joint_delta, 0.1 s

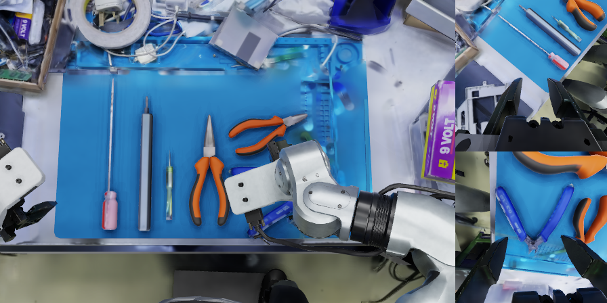R joints -83 -48 77 -20 3 57 71, 249 -95 36, -1 0 -100, 96 28 -1, 81. L joints -47 118 -61 -20 -70 16 -37, 222 240 88, 33 -41 -85, -76 -65 2, 39. Camera 141 5 847, 19 -1 -98, 4 -100 2

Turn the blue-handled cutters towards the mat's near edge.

R500500500500500500500501 L496486513545537489445501
